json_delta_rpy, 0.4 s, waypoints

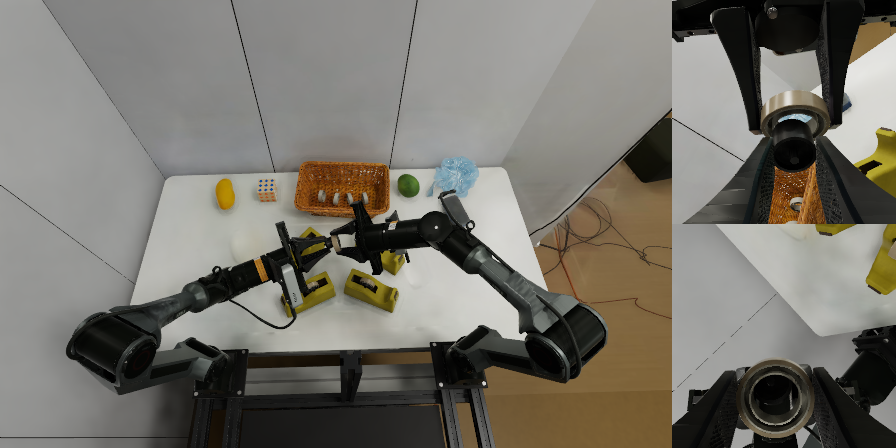R 218 -12 285, 23 82 -53, -66 -27 -70, 40. L 211 27 279, 39 -92 -3, -65 -25 -72, 23. Camera -154 -1 974, 52 0 -86, -4 -100 -2

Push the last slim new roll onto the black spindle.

{"right": {"position": {"x": 6.8, "y": 3.1, "z": -4.6}, "rotation": {"roll": 0.2, "pitch": 0.1, "yaw": 0.1}, "grip": 0.30}, "left": {"position": {"x": -0.5, "y": 0.0, "z": 0.2}, "rotation": {"roll": 0.0, "pitch": 0.2, "yaw": 0.0}, "grip": 0.00}}
